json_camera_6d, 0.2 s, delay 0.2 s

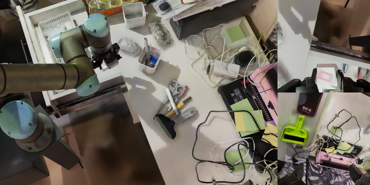R 326 272 898, 35 -2 94, -65 -72 23, 88. L -135 -114 1409, -1 32 95, -83 52 -19, 41. Camera 1371, 0 -32 -95
{"right": {"position": [0.326, 0.272, 0.898], "rotation": [-0.672, 0.691, 0.266, -0.653, -0.723, 0.226], "gripper": 0.088}, "left": {"position": [-0.135, -0.114, 1.409], "rotation": [0.554, 0.790, -0.264, -0.833, 0.521, -0.187], "gripper": 0.041}}

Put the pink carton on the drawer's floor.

{"right": {"position": [0.326, 0.272, 0.898], "rotation": [-0.672, 0.691, 0.266, -0.653, -0.723, 0.226], "gripper": 0.088}, "left": {"position": [-0.190, -0.147, 1.483], "rotation": [0.355, 0.885, -0.302, -0.935, 0.337, -0.112], "gripper": 0.000}}
